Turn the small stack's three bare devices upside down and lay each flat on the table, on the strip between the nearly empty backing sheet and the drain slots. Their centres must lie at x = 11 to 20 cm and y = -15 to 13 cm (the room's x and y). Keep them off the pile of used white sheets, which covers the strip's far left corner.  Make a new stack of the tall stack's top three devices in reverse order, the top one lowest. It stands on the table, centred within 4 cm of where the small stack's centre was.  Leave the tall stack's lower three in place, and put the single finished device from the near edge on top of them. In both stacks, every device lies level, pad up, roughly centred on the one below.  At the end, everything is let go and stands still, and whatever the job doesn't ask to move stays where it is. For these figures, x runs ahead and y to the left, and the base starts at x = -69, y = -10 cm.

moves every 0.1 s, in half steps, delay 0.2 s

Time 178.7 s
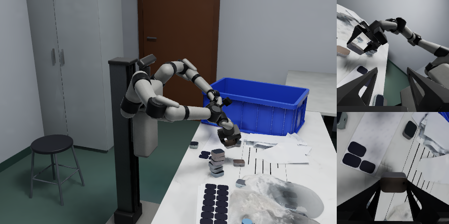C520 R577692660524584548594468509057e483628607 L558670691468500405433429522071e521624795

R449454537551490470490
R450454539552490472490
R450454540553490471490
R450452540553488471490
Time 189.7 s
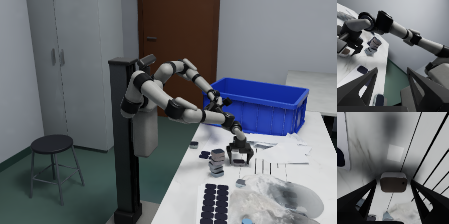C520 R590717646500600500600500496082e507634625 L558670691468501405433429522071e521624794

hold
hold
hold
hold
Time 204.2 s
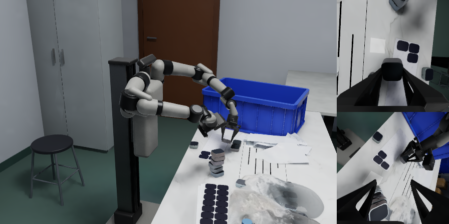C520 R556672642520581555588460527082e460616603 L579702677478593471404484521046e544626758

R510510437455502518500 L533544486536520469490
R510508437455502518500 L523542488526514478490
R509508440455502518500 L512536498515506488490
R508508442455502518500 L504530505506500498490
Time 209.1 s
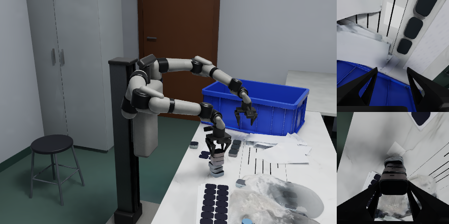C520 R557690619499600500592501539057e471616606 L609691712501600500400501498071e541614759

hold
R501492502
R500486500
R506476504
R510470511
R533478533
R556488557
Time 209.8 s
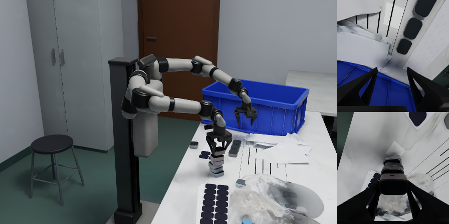C520 R558686619500600499592500540057e473616606 L609691712500600500400500498071e541614759

R571500577
R575502580
R576506579
R574510578e585512549
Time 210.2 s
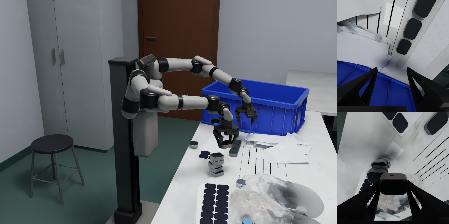C520 R572683632501600499592499539057e483617610 L609691712500600500400500498071e541614758

R559530566e573514546
R546540554
R528570532
R512596517
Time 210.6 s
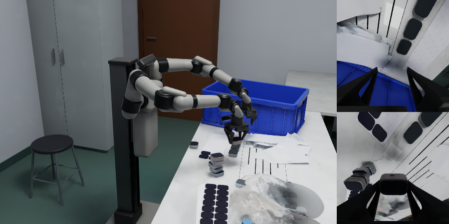C520 R585686644502600499592499540057e497622617 L609691712500600500400500498071e541614758

R503608508
R503604509
R504588511
R501578510
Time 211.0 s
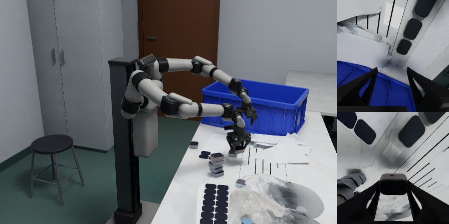C520 R588704647501600499592499540057e502630620 L609691712500600500400500498071e541614758

R499556504
R496542501
R496526501
R496518501
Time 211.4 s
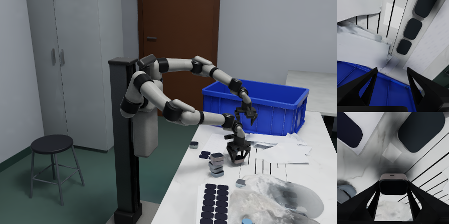C520 R588715648501600500592499539057e505636621 L609691712500600500400500498071e541614758

R498512501
R496510499
R496510499
R496508499
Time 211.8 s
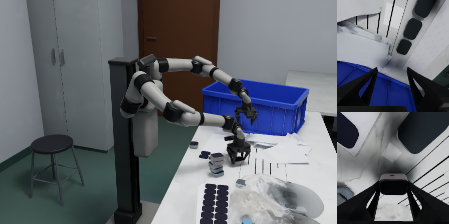C520 R589716648501600500592499539057e505637622 L609691712500600500400500498071e541614758

R496508499
R497508499
R497504499
hold
hold
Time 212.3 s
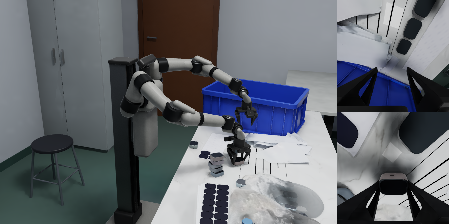C520 R588717648500600499592500539057e505637622 L609691712500600500400500498071e541614758

hold
hold
R500500500501500502527
R500500500501500502527
R501500502500500500523
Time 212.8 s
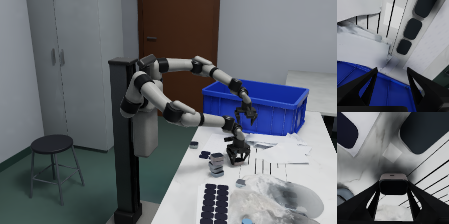C520 R588717648500600499592500539069e505637622 L609691712500600500400500498071e541614759

R500502500500500500505
hold
hold
hold
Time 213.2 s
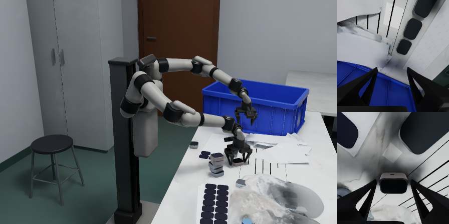C520 R588717648500600499592500539082e505636622 L609691712500600500400500498071e541614759

R500488500
R500476500
R496444495
R495410493
R491380475
R484370467
R470386456
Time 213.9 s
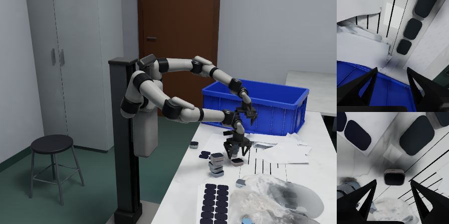C520 R586703648499600501591501541082e502630620 L609691712500600500400500498071e541614759

R458406447
R431444424498500501500
R413468410
R406482399500500500500e400454469
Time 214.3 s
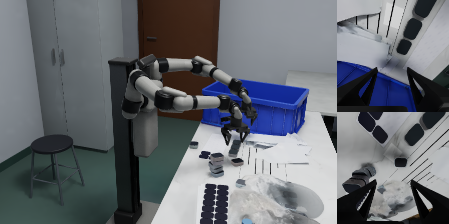C520 R578685640500600500591500541082e491618614 L609691712500600500400500498071e541614759

R408484401e404458479
R434480428
R458482453
R481488483
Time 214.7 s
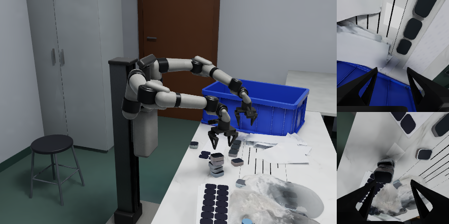C520 R560683621499600500591501541082e475612609 L609691712500600500400500498071e541614759

R493494498
R499496503
R499498504
R499498503
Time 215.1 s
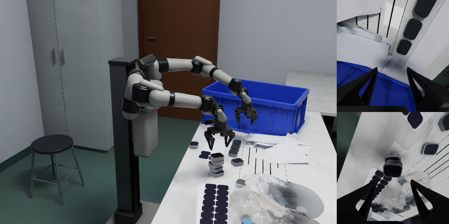C520 R558681619499600500591501541082e471610608 L609691712500600500400500498071e541614758

hold
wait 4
R497510499500504500500
R496520501500508500500
R494542500498512501500
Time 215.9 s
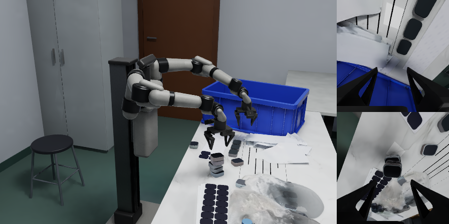C520 R558682620500600500591500541082e471610608 L609691712500600500400500498071e541614758

R495556498498514501500
R495560498499508503500
R497554499
R502532499
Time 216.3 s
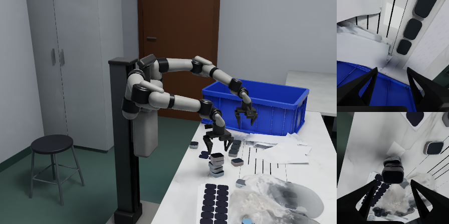C520 R557691619500600500594500534082e471612608 L609691712500600500400500498071e541614758

R503520501
R504508499
R502506499
R502504499500502500460
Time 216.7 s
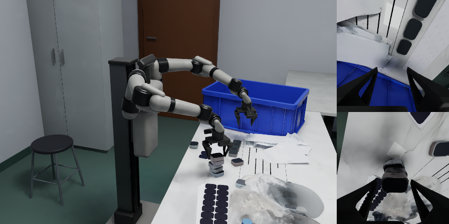C520 R557694620500600500594500534082e472614608 L609691712500600500400500498071e541614758

R502502499500502500460
R502502499500502500460
R501504497498502501460
R502504499498502501460
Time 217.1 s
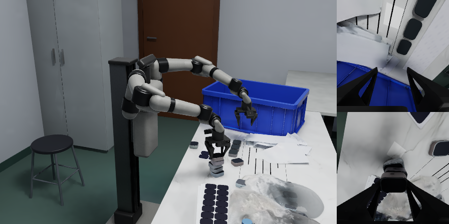C520 R557694619500600500594500534057e472614608 L609691712500600500400500498071e541614758

R502504499500500500460
R500504500
hold
hold
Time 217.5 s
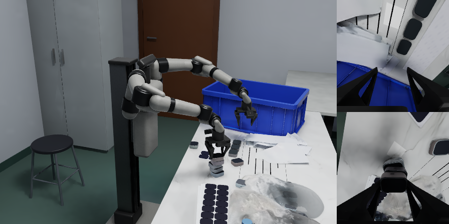C520 R557694619500600500595500533058e472614608 L609691712500600500400500498071e541614758

hold
R500496500
R501490502
R506476504
R512464509
R538466529499498498490
R564472550499496496490
R576486567500494500490
R580492572500492500490
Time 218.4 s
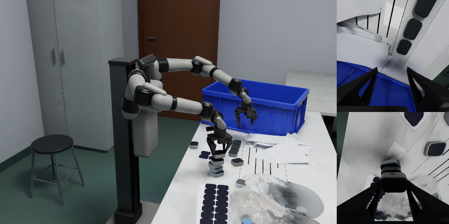C520 R563690624500600500594500534058e477614609 L609691712500600500400500498071e541614758

R582496571500494500490
R578498572500494500490
R568514561
R556530550500496500490
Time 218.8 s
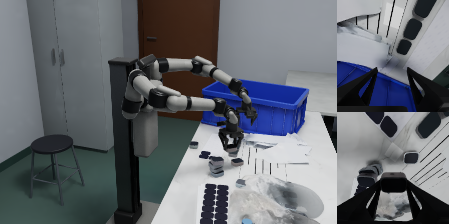C520 R579690638500600500592500538058e492619615 L609691712500600500400500498071e541614758

R535558532
R522574522
R515572512
R508564506
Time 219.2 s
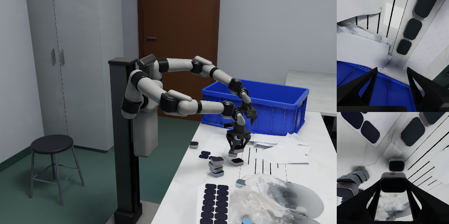C520 R587700646500600500592500540058e502626620 L609691712500600500400500498071e541614758

R504542501
R504526499
R503510497
R503504497
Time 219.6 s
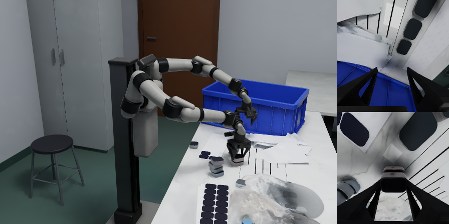C520 R588711647499600500592500540058e504632622 L609691712500600500400500498071e541614758

R502502495
R501502496
R501502496
R501502496
R501502496
R501502496
R501502496
R499502496
R499502496500500500526
R499502496500500500526
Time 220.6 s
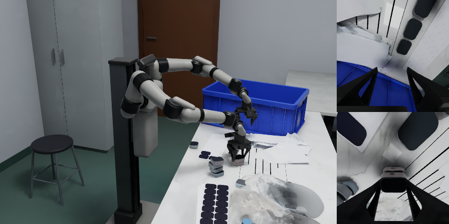C520 R588711647500600500592500540058e505633622 L609691712500600500400500498071e541614758

R499502496498500501524
R501496497498500501506
R502494499
R503496501
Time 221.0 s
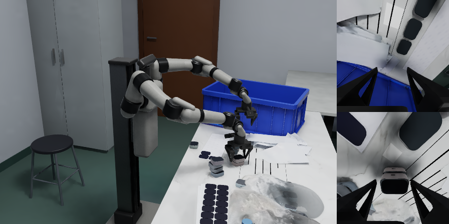C520 R588712647500600500592500540083e505633622 L609691712500600500400500498071e541614758

R503496501
R503484501
R501472502
R492440496
R485414493
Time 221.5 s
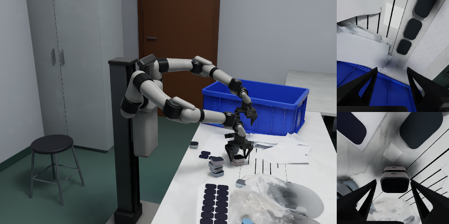C520 R588710646500600499592501540083e504631621 L609691712500600500400500498071e541614758

R468402463499504498500
R453406444499506498500
R426440422500512500500
R410468411500516500500
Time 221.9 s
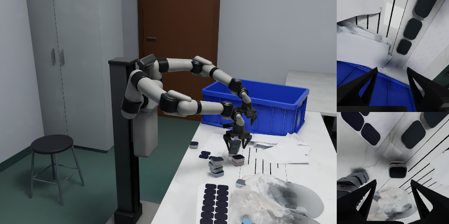C520 R583693643500600500592500540083e496622617 L609691712500600500400500498071e541614759

R399488406499518503500
R401488405498518501500
R429482431499512498500
R452486453501508497500
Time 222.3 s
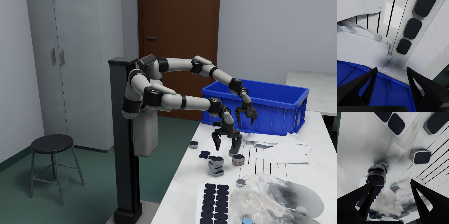C520 R564689626499600499595501530083e480614610 L609691712500600500400500498071e541614759

R478494485
R490500501
R498500505
R498500507
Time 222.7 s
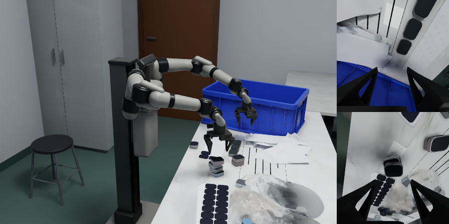C520 R558687619500600499597500526083e471611608 L609691712500600500400500498071e541614758

R499500504
hold
hold
hold
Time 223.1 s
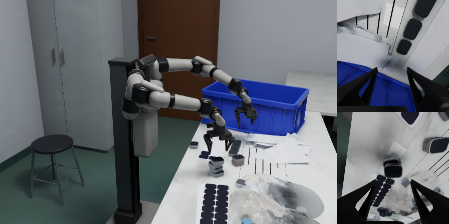C520 R558687620500600500596500526083e471611608 L609691712500600500400500498071e541614758

R498510501
R498522501500496500500
R498544501
R497562497499496503500
R497564499
R499554498
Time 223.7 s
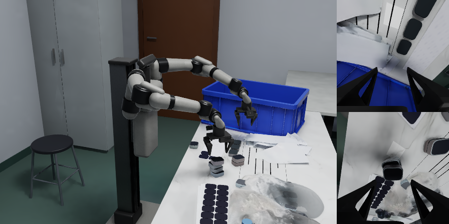C520 R558693620500600500596500529083e472613608 L609691712500600500400500498071e541614758

R502530495
R501518496
R502508495
R502506493
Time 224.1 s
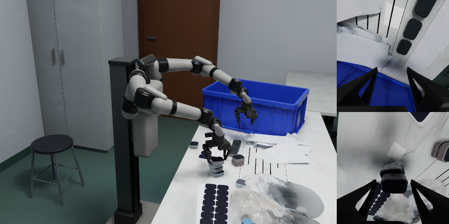C520 R557700621500600500595500530083e474616607 L609691712500600500400500498071e541614758

R502504493498500501460
R502504493498500501460
R502504493498502501460
R501502496498502501460
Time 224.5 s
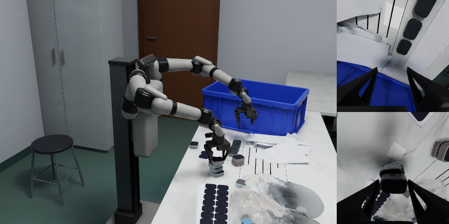C520 R557700621500600500595500530057e474616607 L609691712500600500400500498071e541614758

R501502496500500500460
R501502496500500500460
R499504496
hold
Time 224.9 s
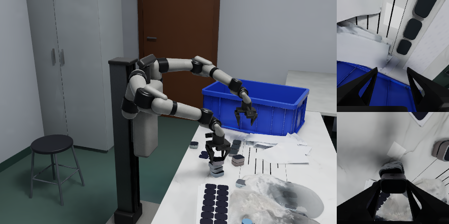C520 R558700620500600500595500530057e474616607 L609691712500600500400500498071e541614758

hold
R498494501
R498486501
R510474509
R519462517
R552466545501494497490
R580474565501490496490
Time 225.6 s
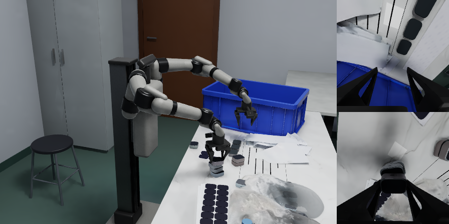C520 R558699621498600500595502530057e477617608 L609691712500600500400500498071e541614758

R589488585501488497490
R589494590500488500490
R585504585500490500490
R583508581502492499490
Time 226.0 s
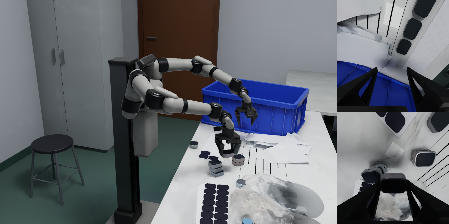C520 R577696636499600499593501536057e491621614 L609691712500600500400500498071e541614758

R558528562
R539544544500496500490
R519542523
R507532508
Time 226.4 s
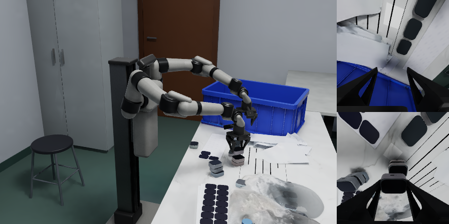C520 R587701646499600499592501540057e501627620 L609691712500600500400500498071e541614759

R505512502
R506504500
R502502499
hold
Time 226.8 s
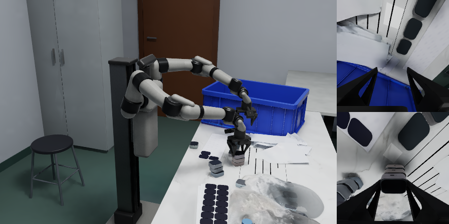C520 R588705648499600499592501540057e504630621 L609691712500600500400500498071e541614759

hold
hold
R500502500502500499527
R500502500500500500527
R498502501500500500524
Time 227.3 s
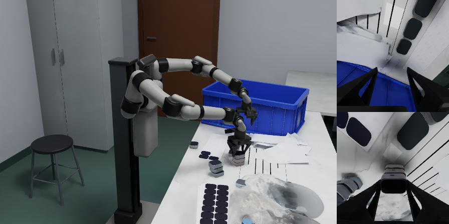C520 R588706648500600499592500540059e504630622 L609691712500600500400500498071e541614759

R501496497500500500505
R504494499
R503494501
hold
